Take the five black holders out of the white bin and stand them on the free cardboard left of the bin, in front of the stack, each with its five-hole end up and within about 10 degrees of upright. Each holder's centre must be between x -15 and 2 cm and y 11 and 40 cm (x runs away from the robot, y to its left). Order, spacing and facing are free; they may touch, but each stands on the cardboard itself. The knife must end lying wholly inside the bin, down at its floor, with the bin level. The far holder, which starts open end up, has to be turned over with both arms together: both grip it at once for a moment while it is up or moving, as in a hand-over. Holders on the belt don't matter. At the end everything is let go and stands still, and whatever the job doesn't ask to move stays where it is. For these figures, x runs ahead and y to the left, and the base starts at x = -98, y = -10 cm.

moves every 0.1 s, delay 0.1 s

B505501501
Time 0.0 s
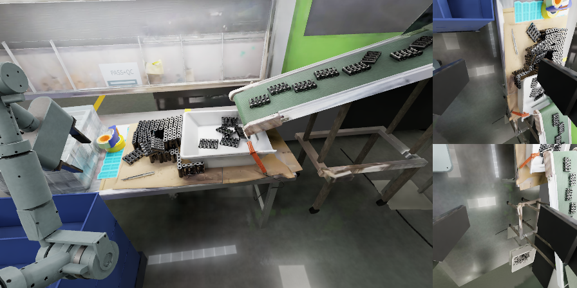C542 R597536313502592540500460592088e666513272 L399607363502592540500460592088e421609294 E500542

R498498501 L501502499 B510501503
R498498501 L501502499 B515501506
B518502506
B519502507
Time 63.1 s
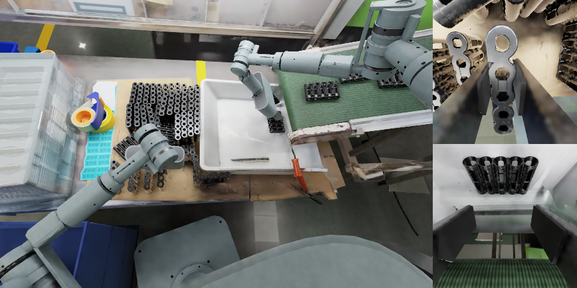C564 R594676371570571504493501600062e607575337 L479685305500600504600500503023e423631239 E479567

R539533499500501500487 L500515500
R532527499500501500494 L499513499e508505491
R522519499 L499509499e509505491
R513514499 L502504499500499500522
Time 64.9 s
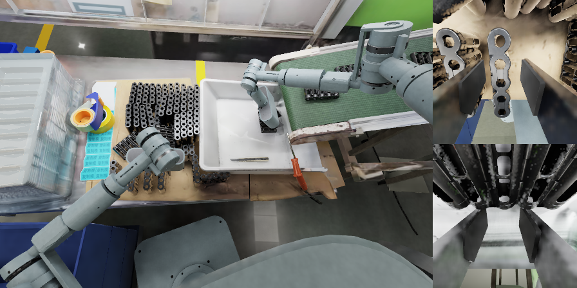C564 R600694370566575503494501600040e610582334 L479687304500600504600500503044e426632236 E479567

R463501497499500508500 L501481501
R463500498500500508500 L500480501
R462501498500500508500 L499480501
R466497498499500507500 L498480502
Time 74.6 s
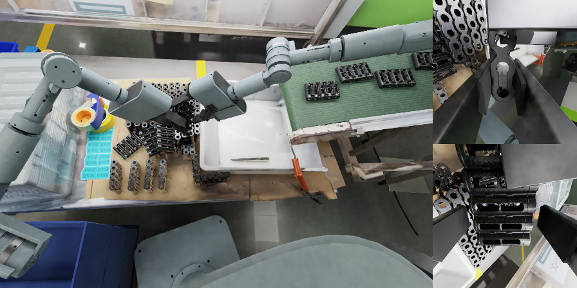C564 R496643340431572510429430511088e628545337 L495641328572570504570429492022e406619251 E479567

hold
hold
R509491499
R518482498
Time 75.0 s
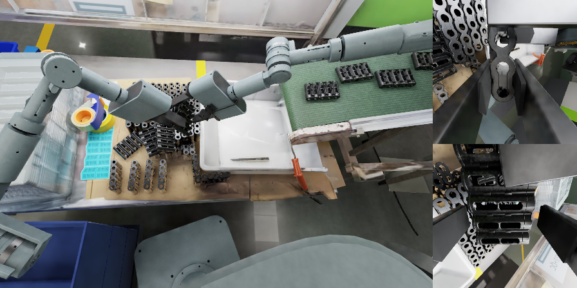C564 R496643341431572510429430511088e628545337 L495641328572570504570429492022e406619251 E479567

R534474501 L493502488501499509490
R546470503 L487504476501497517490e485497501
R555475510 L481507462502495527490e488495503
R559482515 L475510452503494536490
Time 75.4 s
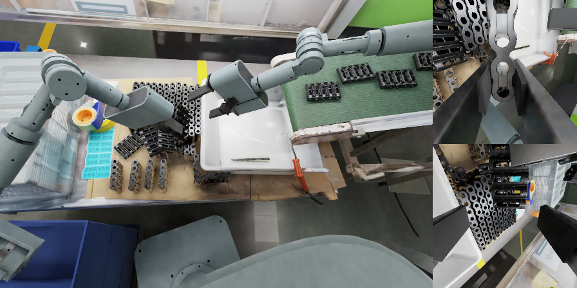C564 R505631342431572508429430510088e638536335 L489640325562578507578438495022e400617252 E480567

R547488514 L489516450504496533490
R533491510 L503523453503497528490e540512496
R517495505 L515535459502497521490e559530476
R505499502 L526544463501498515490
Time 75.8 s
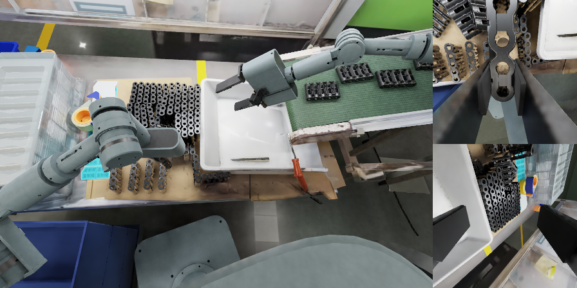C564 R529626345431571510429430511088e662539317 L486652302513598514599487501022e412620251 E480567

L520554473500499509490
L514560481499499504490
L504558491
L501552495
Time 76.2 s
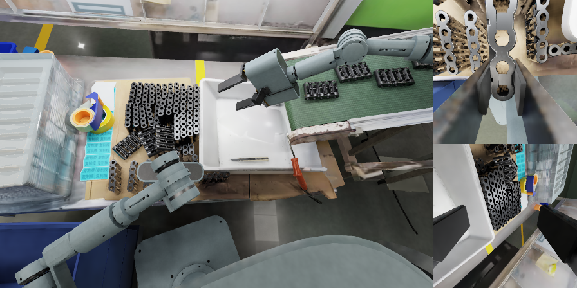C564 R530626345431571510429430511088e663539316 L493674293500599515600499502022e432634232 E480567

L498538498e504510477
L498527498e510509478
L502518497
L500511498
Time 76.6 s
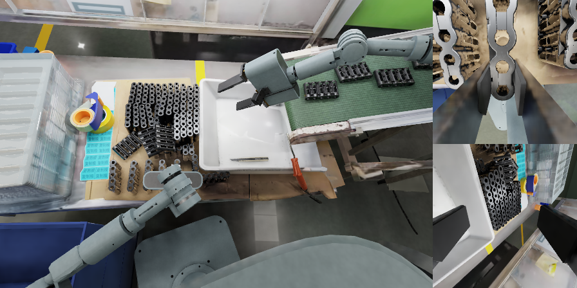C564 R530626345431571510429430511088e663539317 L492689292499599515600500502022e433638223 E480567

L499505500
Le506502494
Le507501494
hold
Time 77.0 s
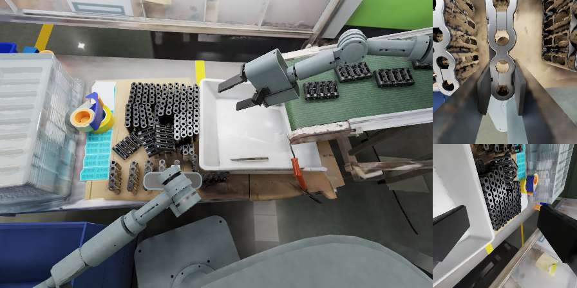C564 R530626345431571510429430511088e663539317 L492691292499599515600500503022e433639222 E480567

hold
L500500500500500500522
L500500500500500500522
L500500500500500500511
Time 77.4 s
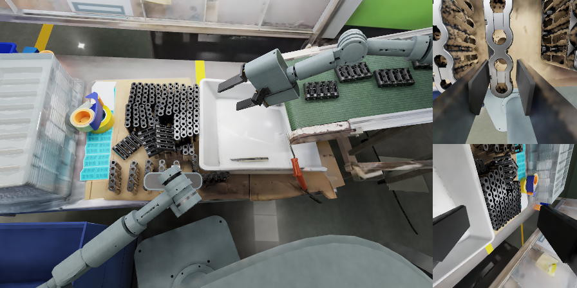C564 R530626345431571510429430511088e663539317 L492691292499599515600500503038e434639221 E480567

hold
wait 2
L500487500
L500475500
L499458503
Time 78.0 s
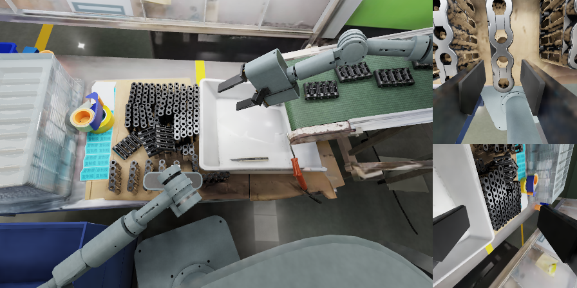C564 R530626345431571510429430511088e663539317 L492688292499599515600500503044e435638222 E480567

L496446506e515491514
L486448517e508488521
L477454524
L468458530
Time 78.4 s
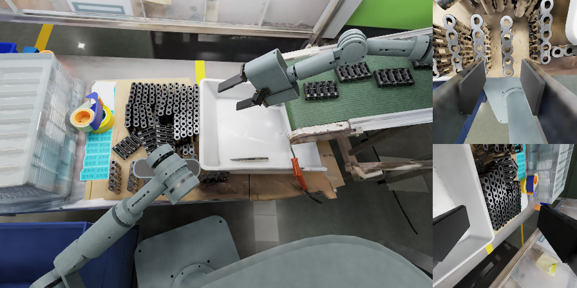C564 R530626345431571510429430511088e663539317 L488668296500599514600500502044e438634229 E480567

L466460534
L464461535e475477540
L464460535e469474542
L468468528
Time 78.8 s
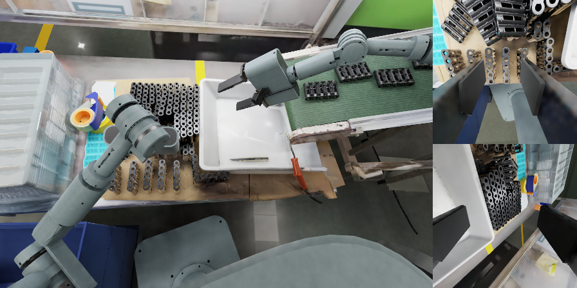C564 R530626345431571510429430511088e663539317 L474651309500599514600499502044e432627242 E480567

L478477520
L490490510e486490513
L497497504e489495507
hold
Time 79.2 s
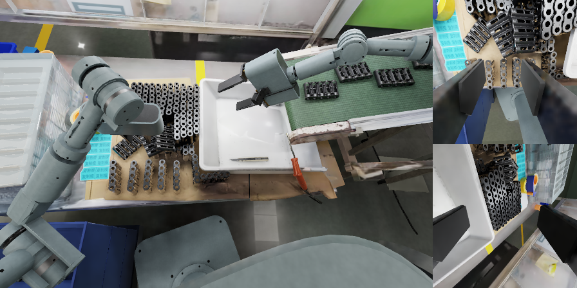C564 R530626345431571510429430511088e663539317 L466644316500599515600500503044e426621251 E480567

hold
hold
hold
hold
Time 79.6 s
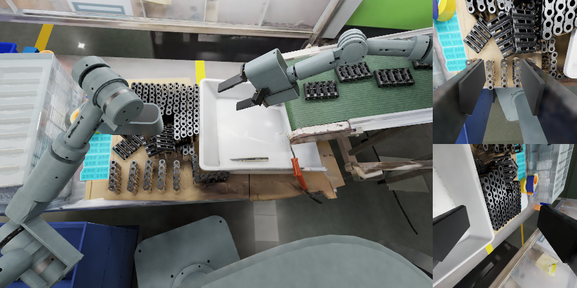C564 R530626345431571510429430511088e663539317 L466644316500599515600500503044e425621251 E480567

hold
hold
hold
hold
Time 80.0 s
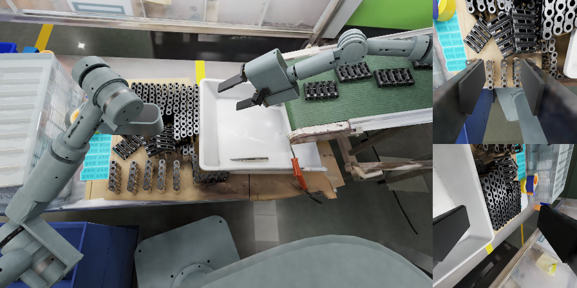C564 R530626345431571510429430511088e663539317 L466644316500599515600500503044e425621251 E480567

hold
hold
hold
hold
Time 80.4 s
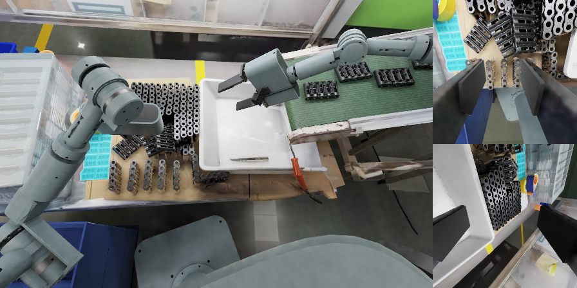C564 R530626345431571510429430511088e663539317 L466644316500599515600500503044e425621251 E480567

done
